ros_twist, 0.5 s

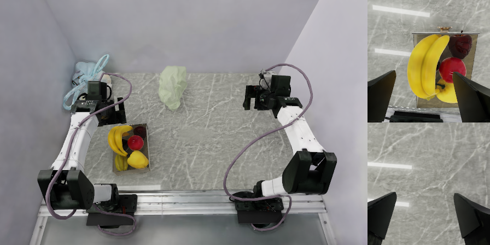R 384 -307 201, 72 10 -68, 9 -99 -5, 87. L 297 311 190, 52 6 -85, 14 -99 2, 87. Camera -176 36 950, 52 -3 -85, -2 -100 2

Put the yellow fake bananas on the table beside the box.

right_twist: {linear: {x: 0.000, y: 0.000, z: 0.000}, angular: {x: 0.00, y: 0.00, z: 0.00}}
right_gripper: {position: 0.087}
left_twist: {linear: {x: -0.026, y: -0.003, z: -0.011}, angular: {x: 0.00, y: 0.06, z: 0.04}}
left_gripper: {position: 0.087}
